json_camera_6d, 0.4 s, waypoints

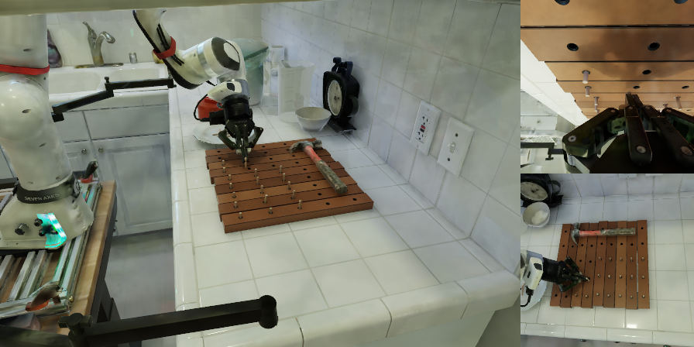R -43 -42 935, 16 96 -23, 97 -11 20, 4. Camera 500, 0 -86 -52
{"arm": {"position": [-0.043, -0.042, 0.935], "rotation": [-0.166, 0.251, 0.954, 0.974, -0.112, 0.199], "gripper": 0.004}}

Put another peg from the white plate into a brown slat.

{"arm": {"position": [-0.034, -0.038, 0.942], "rotation": [-0.177, 0.234, 0.956, 0.970, -0.122, 0.210], "gripper": 0.000}}
